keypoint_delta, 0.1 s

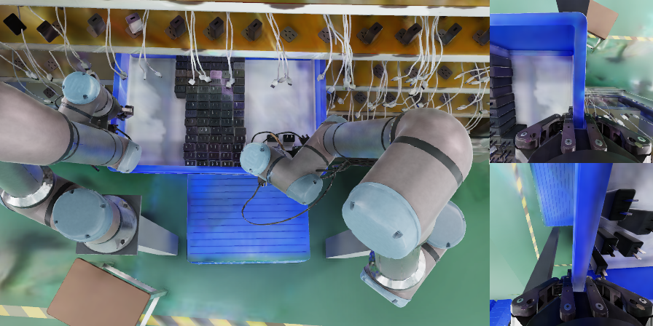R 187 1306 277, 54 84 6, 1 -8 100, 19. L -375 1297 446, 2 99 12, -100 1 2, 18. Camera 1151, 0 97 23, 100 0 0

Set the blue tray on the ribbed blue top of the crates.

R522500476503497516503500479 L525497491518502487483502487
